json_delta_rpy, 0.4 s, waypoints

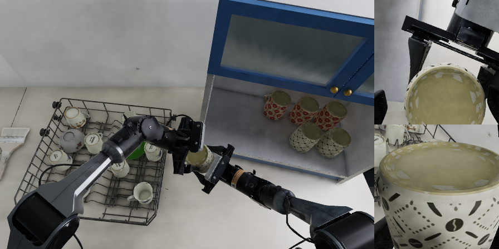R 312 -98 153, 64 67 -38, 77 -56 30, 81. L 309 -81 219, 4 -66 -75, -96 18 -21, 99. Camera 11 -2 871, 52 -7 -85, -6 -100 4

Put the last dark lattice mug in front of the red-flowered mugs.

{"right": {"position": {"x": 19.4, "y": -32.8, "z": 5.6}, "rotation": {"roll": 7.6, "pitch": -1.9, "yaw": -10.7}, "grip": 0.64}, "left": {"position": {"x": 10.8, "y": 60.0, "z": 4.1}, "rotation": {"roll": 5.3, "pitch": 6.5, "yaw": 10.3}, "grip": 0.98}}
